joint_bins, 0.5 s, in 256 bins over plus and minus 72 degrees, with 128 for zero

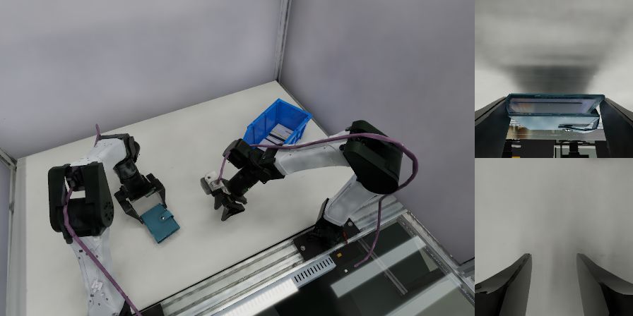R joints 39 82 41 -13 -43 -42, 183 -32 75, -9 80 -59, 100 10 -2, 41. L joints -20 127 96 -75 10 -32, 299 156 34, -29 -8 -95, 25 -97 1, 79. Camera -178 82 815, 56 -26 -79, -43 -90 0

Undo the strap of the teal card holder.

128 128 128 128 128 128 116 105 134 138 126 130 118 186
